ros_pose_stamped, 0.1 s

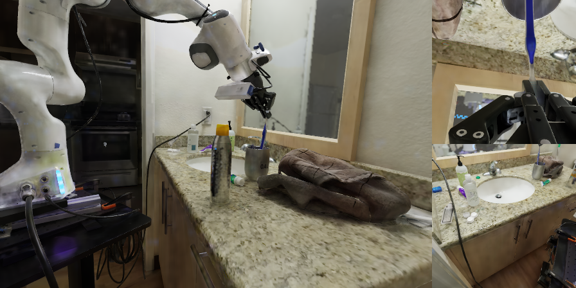R 483 -512 224, 67 -18 -72, 26 97 0, 11. Camera -213 -811 219, 80 58 -14, 59 -80 4
pose: {position: {x: 0.4832, y: -0.5119, z: 0.2245}, orientation: {x: 0.123, y: 0.918, z: -0.048, w: 0.374}}
gripper: {position: 0.0114}

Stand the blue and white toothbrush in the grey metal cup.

pose: {position: {x: 0.4906, y: -0.5147, z: 0.2098}, orientation: {x: 0.120, y: 0.918, z: -0.048, w: 0.375}}
gripper: {position: 0.0000}
